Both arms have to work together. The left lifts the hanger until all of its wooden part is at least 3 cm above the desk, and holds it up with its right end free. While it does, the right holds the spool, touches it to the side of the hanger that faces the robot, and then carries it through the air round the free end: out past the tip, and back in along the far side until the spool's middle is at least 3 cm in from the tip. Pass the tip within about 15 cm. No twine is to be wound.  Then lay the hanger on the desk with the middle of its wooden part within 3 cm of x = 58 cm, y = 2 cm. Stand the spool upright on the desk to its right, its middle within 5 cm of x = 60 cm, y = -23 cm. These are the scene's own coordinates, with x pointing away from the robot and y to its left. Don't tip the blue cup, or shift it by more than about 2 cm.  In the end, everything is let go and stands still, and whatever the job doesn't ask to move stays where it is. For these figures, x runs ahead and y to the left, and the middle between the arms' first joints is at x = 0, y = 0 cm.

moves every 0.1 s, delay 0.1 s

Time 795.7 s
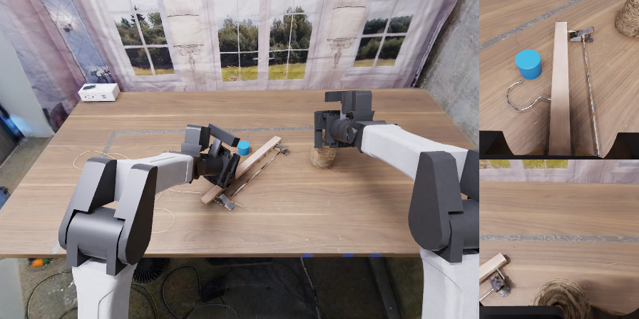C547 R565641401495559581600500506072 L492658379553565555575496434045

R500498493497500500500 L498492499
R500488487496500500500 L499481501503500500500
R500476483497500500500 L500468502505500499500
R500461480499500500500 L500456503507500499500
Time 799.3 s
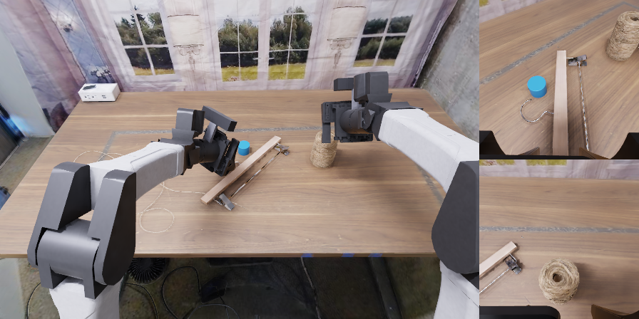C547 R566628390496565575600500506074 L491641379554558561575500434048

done
